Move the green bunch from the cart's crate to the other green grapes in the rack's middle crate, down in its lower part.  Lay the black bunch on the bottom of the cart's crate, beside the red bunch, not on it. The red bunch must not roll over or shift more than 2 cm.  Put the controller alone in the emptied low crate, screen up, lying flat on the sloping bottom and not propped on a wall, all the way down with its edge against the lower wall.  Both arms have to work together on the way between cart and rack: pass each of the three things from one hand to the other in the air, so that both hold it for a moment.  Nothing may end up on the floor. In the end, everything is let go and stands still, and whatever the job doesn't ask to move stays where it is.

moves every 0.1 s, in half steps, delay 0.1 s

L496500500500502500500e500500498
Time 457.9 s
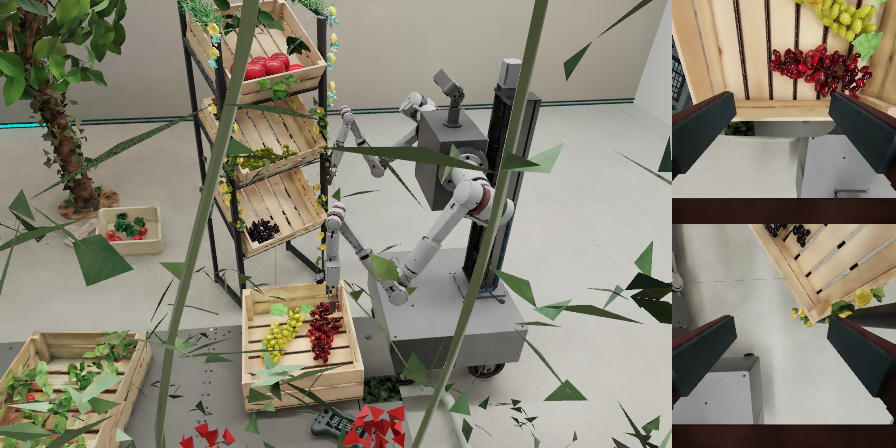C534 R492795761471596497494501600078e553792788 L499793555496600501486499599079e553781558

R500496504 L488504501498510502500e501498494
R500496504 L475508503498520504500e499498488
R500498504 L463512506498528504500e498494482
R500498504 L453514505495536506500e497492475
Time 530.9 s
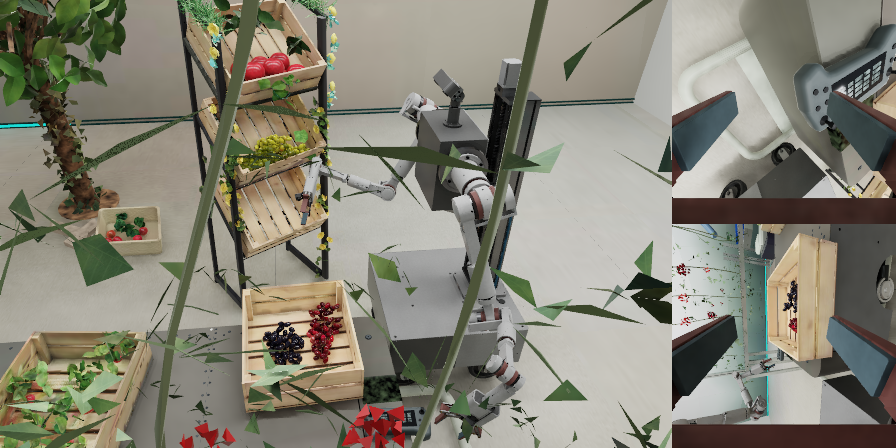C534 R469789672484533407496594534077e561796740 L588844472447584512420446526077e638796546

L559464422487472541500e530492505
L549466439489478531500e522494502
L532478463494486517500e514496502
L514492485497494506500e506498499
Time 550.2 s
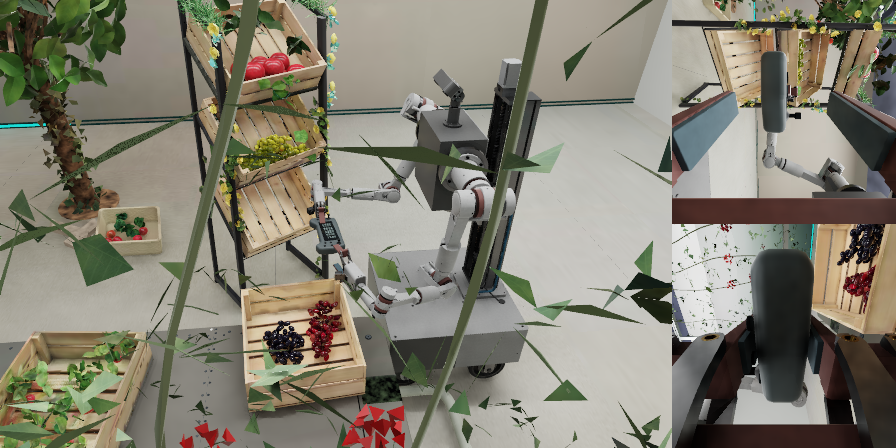C534 R488783650507504400499600504034e568799739 L501780608457500590501400500076e600803589

R447532510513530509490e532504481
R429540524517540510490e543504479
R417548545523546513490e549504473
R410554571527552515490e554502470
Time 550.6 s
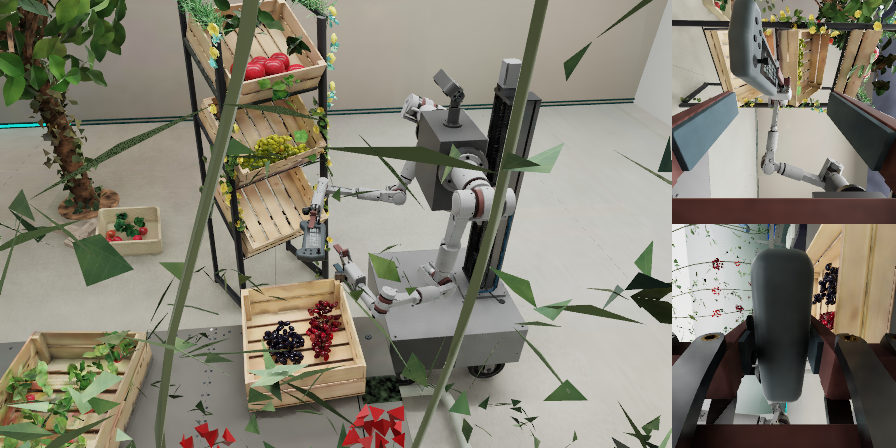C534 R473792655478517404493598519034e576799735 L501780608457500590501400500076e600803589

R406558600530556515490e560500468
R413562631535558514490e562498469
R424562661539560512490e564496467
R443560685541560511490e564492467
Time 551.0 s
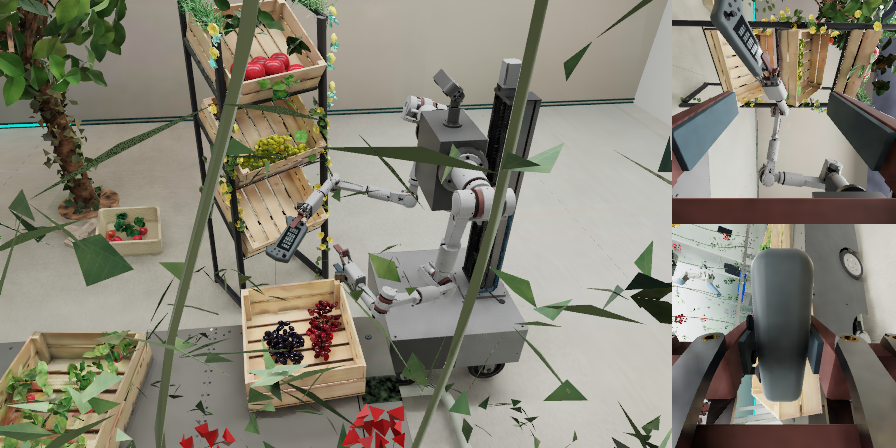C534 R453805683437535430497588546034e588799728 L501780608457500590501400500076e600803589

R466554699543558511490e562490469
R490544704546552507490e557488472
R511534694544546503490e549488475
R523522676540540502490e545488477
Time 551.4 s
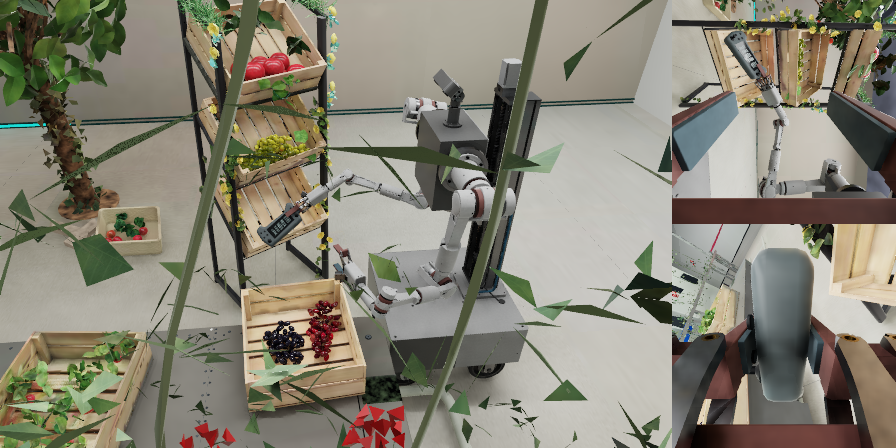C534 R449814727415546474516569571034e599797723 L501780608457500590501400500076e600803589

R530514646532532502490e536488482
R528508608524522501490e528492487
R519504561516512500490e517494492
R508500521506504499490e506498497
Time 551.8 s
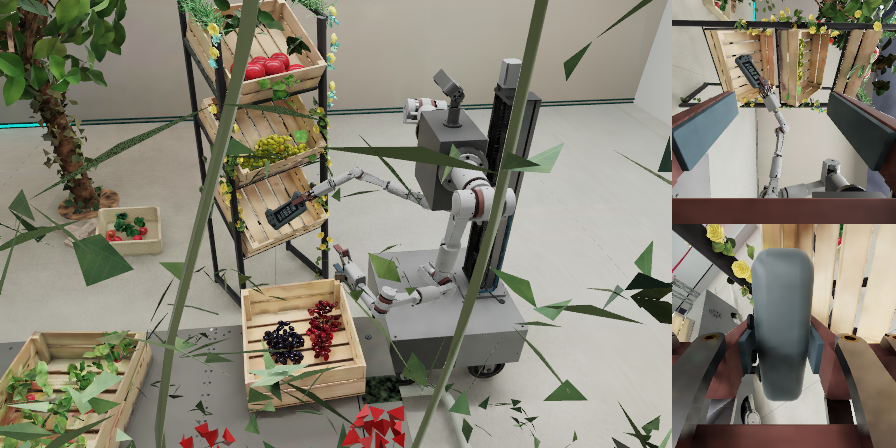C534 R455817750413549498529555578034e604795720 L501780608457500590501400500076e600803589

hold
hold
hold
hold
